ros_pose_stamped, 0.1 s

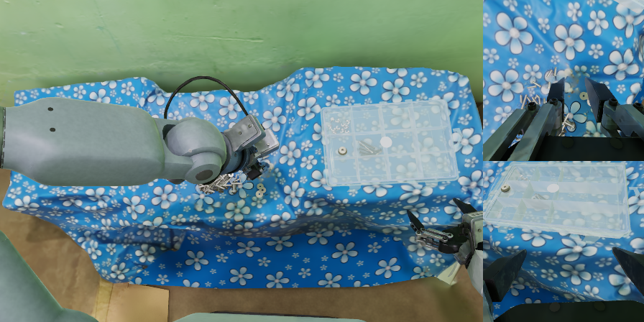R 294 -329 105, 78 22 -59, 26 -97 -3, 101. L 393 24 106, 24 -33 -91, -87 -49 -5, 25. Camera 140 2 873, 31 9 -95, 2 -100 -9
right_pose: {position: {x: 0.2942, y: -0.3292, z: 0.1055}, orientation: {x: -0.885, y: -0.108, z: -0.447, w: 0.072}}
right_gripper: {position: 0.1014}
left_pose: {position: {x: 0.3933, y: 0.0237, z: 0.1058}, orientation: {x: 0.843, y: -0.496, z: 0.192, w: 0.085}}
left_gripper: {position: 0.0247}

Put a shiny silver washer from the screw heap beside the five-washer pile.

left_pose: {position: {x: 0.3853, y: 0.0584, z: 0.1000}, orientation: {x: 0.846, y: -0.492, z: 0.185, w: 0.087}}
left_gripper: {position: 0.0252}
